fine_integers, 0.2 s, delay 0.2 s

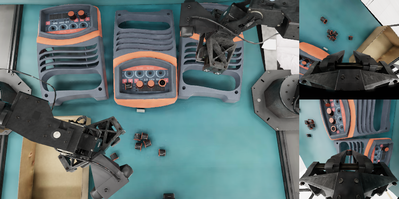R 104 -162 152, -1 26 -96, 99 -14 -5, 18. L -138 110 113, -9 -5 -100, -59 80 1, 30. Camera -128 -12 675, 20 -2 -98, -2 -100 1
10362,-16231,15170,-22155,-19022,-2391,1820,-13764,10991,11338,9540,-28908,258,3009

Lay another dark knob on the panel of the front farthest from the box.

15861,-17937,15461,-24449,-16697,-2733,380,-17486,9630,8367,7830,-29249,276,3540
